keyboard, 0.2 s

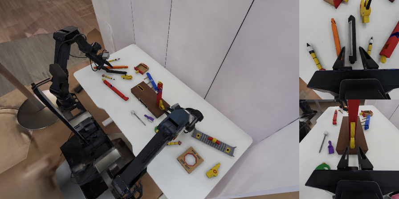R 100 836 500, -62 28 74, 77 0 64, 26. L -300 864 881, 70 71 -10, -15 1 -99, 44. Camera 900, 0 82 57, 100 0 0

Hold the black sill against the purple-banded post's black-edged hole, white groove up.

L> d6 f5 s1 j1 x1
